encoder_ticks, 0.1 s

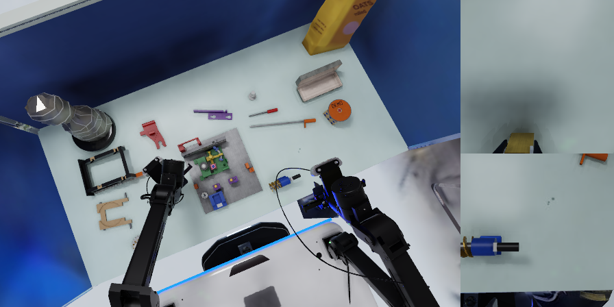R joints 9 55 60 -67 4 8, 221 -282 194, 47 -1 -88, -1 -100 0, 21. L joints -27 118 87 -46 -13 -50, 401 132 26, 26 10 -96, 39 -92 1, 16. Camera 284 -35 968, 14 -6 -99, -37 -93 0
2148,2669,2729,1286,2091,2135,21,1746,3394,3037,1519,1905,1478,16

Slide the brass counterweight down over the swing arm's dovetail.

2148,2669,2729,1286,2091,2135,21,1747,3393,3046,1505,1908,1479,0
